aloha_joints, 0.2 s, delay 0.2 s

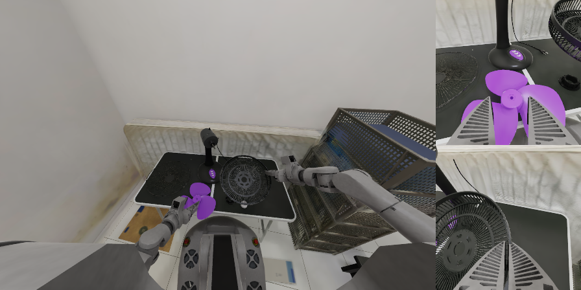R joints -87 -53 1 -114 58 -44 -2, 390 -284 200, 65 28 -70, 28 -95 -11, 4. L joints 109 20 7 -112 -10 17 -2, 263 177 84, 77 -23 -60, -29 -96 -1, 69. Base. Camera -108 24 811, 78 0 -62, 0 -100 0
[1.902, 0.351, 0.121, -1.952, -0.170, 0.295, -0.038, 0.57, -1.511, -0.924, 0.020, -1.985, 1.019, -0.769, -0.038, 0.03, 0.000, 0.000, 0.000]

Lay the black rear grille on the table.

[1.902, 0.351, 0.121, -1.952, -0.170, 0.295, -0.038, 0.58, -1.460, -0.828, 0.030, -1.911, 1.102, -0.850, -0.166, 0.00, 0.000, 0.000, 0.000]
